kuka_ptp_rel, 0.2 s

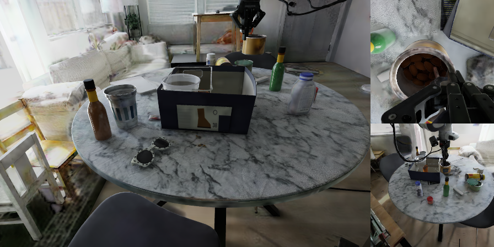R joints -9 28 -12 -88 7 117 17, 662 -214 223, 2 -1 -100, 63 77 1, 4. Camera 291 577 340, 57 -65 -50, -77 -64 -4

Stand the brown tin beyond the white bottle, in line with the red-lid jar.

PTP_REL {A1 2.27, A2 -8.19, A3 0.18, A4 -10.95, A5 -1.77, A6 2.83, A7 2.57}
GRIP(0.0)
